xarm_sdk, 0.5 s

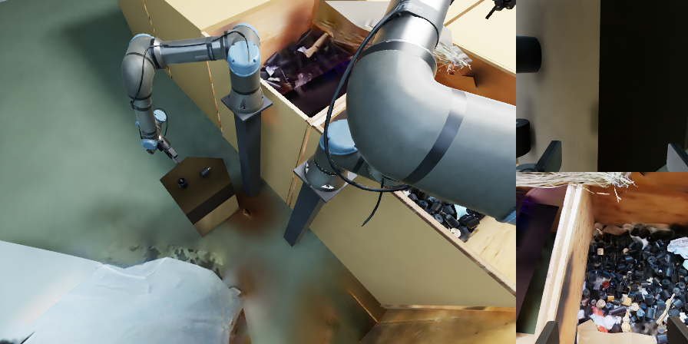R 387 -229 1352, 46 9 -88, 16 -99 -1, 88. L -340 502 434, 13 -74 -67, -11 66 -75, 88. Camera -449 -400 1674, 31 38 -87, 78 -63 0
right.set_servo_cartesian([386.6, -228.7, 1351.7, -179.1, -28.0, 8.9])
right.set_gripper_position(850)
left.set_servo_cartesian([-340.5, 502.2, 434.1, -131.8, 0.2, -170.4])
left.set_gripper_position(850)

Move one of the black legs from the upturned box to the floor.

right.set_servo_cartesian([351.2, 5.4, 1351.0, -181.3, -23.3, 46.0])
left.set_servo_cartesian([-340.3, 502.2, 434.0, -131.7, 0.2, -170.4])
